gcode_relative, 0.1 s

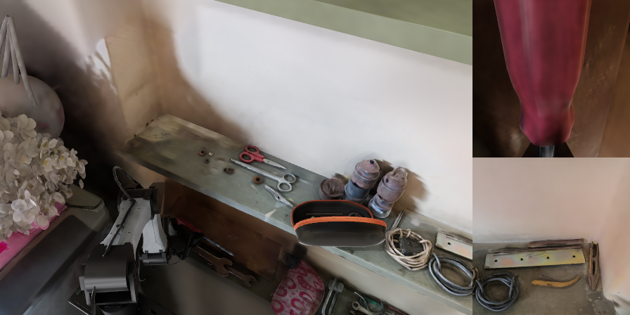R 276 -352 761, 84 1 -54, 0 -100 -2, 98. L 384 419 52, 79 -31 -53, 54 -6 84, 9. Camera -118 8 1149, 60 32 -74, 48 -88 1

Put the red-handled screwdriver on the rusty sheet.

T1 G91 G1 X0.0 Y0.0 Z0.0 A0.0 B0.0 C0.0 S98.2
T2 G91 G1 X-0.2 Y-0.9 Z-0.7 A-0.1 B0.1 C0.1 S0.0
